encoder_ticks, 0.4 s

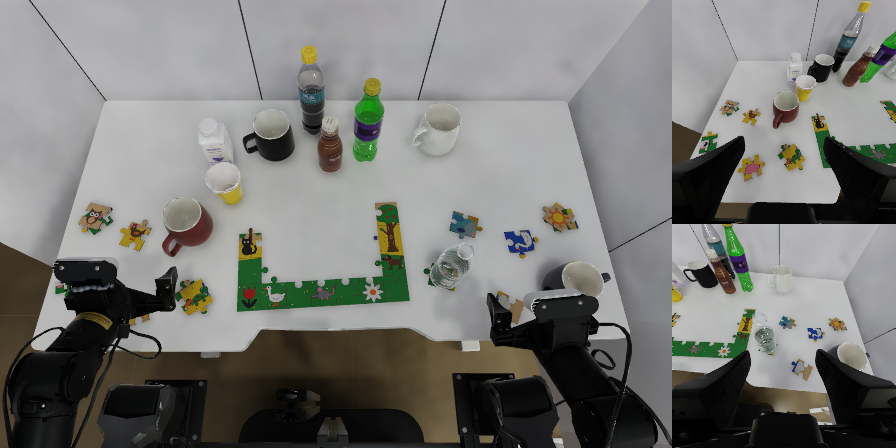R joints 6 17 -34 -3 59 1, 143 -300 216, 78 6 -62, 10 -99 4, 83. L joints -2 30 -34 1 49 -2, 192 304 205, 75 -2 -67, -2 -100 1, 100. Camera 0 -8 850, 39 -1 -92, -1 -100 0
2119,2247,1658,2012,2719,2058,83,2025,2385,1658,2063,2607,2031,100

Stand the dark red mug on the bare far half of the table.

2181,2411,1608,2018,2660,2066,68,2019,2615,1610,2072,2489,2023,100
